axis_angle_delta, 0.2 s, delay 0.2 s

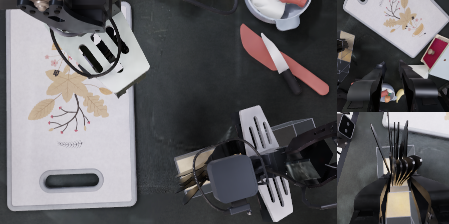R -161 -86 113, -19 59 -79, 96 29 -1, 21. L -12 78 252, 0 0 -100, 78 62 0, 21. Camera -116 -2 709, 7 -2 -100, 0 -100 2

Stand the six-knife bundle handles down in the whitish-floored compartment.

right position: 0.2 -0.4 -1.0; rotation: -0.58 -0.70 0.42 0.7; gripper: 0.0
left rotation: -0.98 0.16 -0.13 0.1; gripper: 2.0
